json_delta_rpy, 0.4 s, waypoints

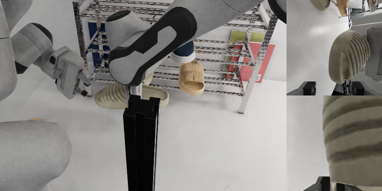R 383 117 177, 3 -17 -98, 99 14 0, 8. L 424 313 165, -32 -86 -40, -14 -37 92, 47. Camera -225 4 704, 76 12 -64, 16 -99 0

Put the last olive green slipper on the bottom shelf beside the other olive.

{"right": {"position": {"x": -0.6, "y": 0.5, "z": 0.0}, "rotation": {"roll": 0.1, "pitch": -0.1, "yaw": 0.0}, "grip": 0.00}, "left": {"position": {"x": -5.5, "y": -34.7, "z": -16.2}, "rotation": {"roll": 0.0, "pitch": -0.5, "yaw": -0.5}}}
